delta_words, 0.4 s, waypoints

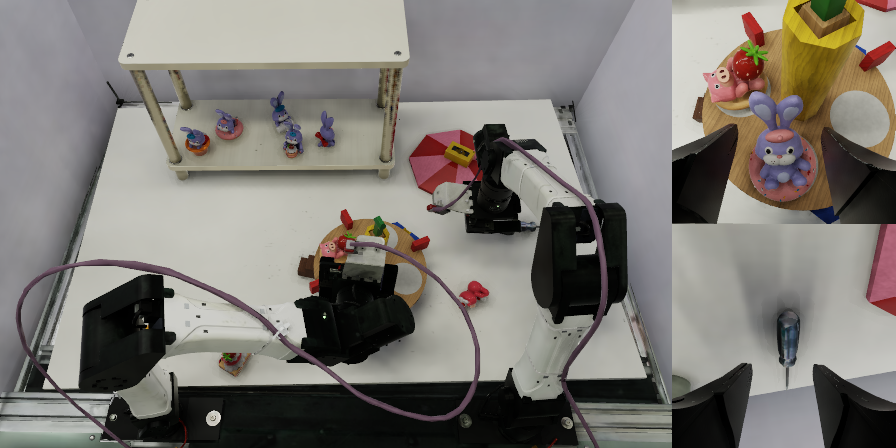R 333 876 556, 13 98 16, 3 -16 99, 50. L 31 807 395, 11 34 93, 99 2 -12, 69. Camera 942, -1 85 53, 100 1 0

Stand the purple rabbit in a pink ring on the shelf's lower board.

R open 1 L right 3 down 9 away 2 tipnear 1 cw 1 tipleft 1 close 40
